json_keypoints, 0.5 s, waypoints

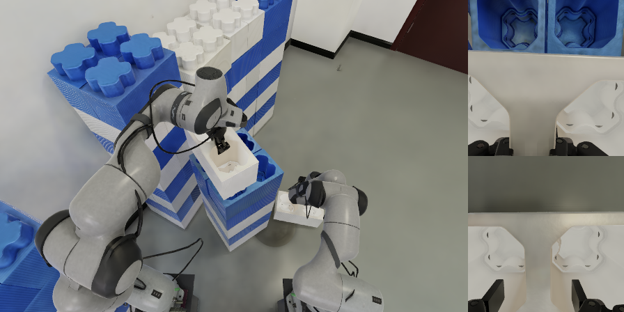R 571 -405 238, 0 0 -100, -16 -99 0, 70. L 455 80 978, 1 0 -100, -81 -59 0, 28. Camera -87 -13 1752, 55 3 -83, 4 -100 -1
{"right": {"points": [570.6, -404.7, 358.3, 578.1, -360.7, 238.2, 563.3, -449.3, 238.4]}, "left": {"points": [454.2, 80.2, 1098.3, 435.9, 65.4, 978.2, 474.7, 94.0, 978.4]}}

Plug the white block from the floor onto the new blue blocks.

{"right": {"points": [570.3, -406.2, 358.3, 578.0, -361.4, 238.4, 563.2, -450.5, 238.2]}, "left": {"points": [453.7, 83.0, 1090.9, 445.1, 77.0, 970.9, 460.9, 89.6, 970.9]}}
